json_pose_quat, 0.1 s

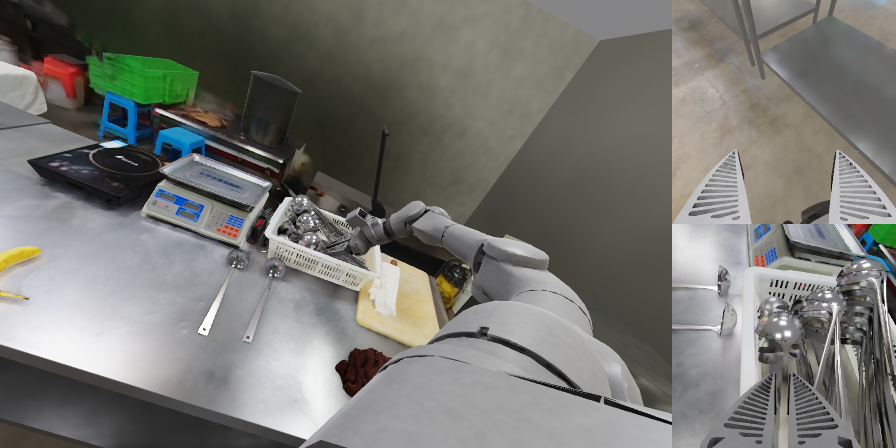R 471 -689 116, 58 11 -81, 52 -81 27, 16. L 447 231 -197, 52 1 -85, 0 -100 -1, 119. Base. Head -48 39. Camera 48 -22 636, 49 -74 -47, -65 -66 37
{"right": {"position": [0.471, -0.689, 0.116], "rotation": [0.044, 0.899, 0.306, 0.309], "gripper": 0.016}, "left": {"position": [0.447, 0.231, -0.197], "rotation": [0.007, -0.963, 0.002, -0.269], "gripper": 0.119}, "base": [0.000, 0.000, 0.000], "head": [-0.839, 0.680]}

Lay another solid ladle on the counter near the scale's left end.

{"right": {"position": [0.474, -0.690, 0.115], "rotation": [0.046, 0.899, 0.308, 0.309], "gripper": 0.018}, "head": [-0.839, 0.679]}
